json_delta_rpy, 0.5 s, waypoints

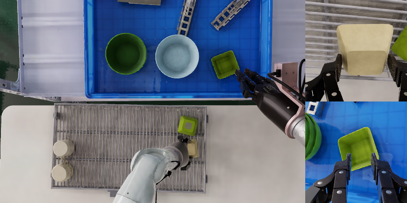R 689 -41 413, 59 39 -71, 16 -92 -37, 25. L 451 75 69, 4 -29 -96, 99 12 0, 58. Camera 542 163 1366, 6 4 -100, 3 -100 -4

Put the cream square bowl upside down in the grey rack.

{"right": {"position": {"x": 21.5, "y": 1.3, "z": -26.4}, "rotation": {"roll": -4.5, "pitch": -2.0, "yaw": 0.2}, "grip": 0.27}, "left": {"position": {"x": -2.0, "y": -2.7, "z": -16.0}, "rotation": {"roll": -0.3, "pitch": 0.4, "yaw": 0.4}, "grip": 0.19}}
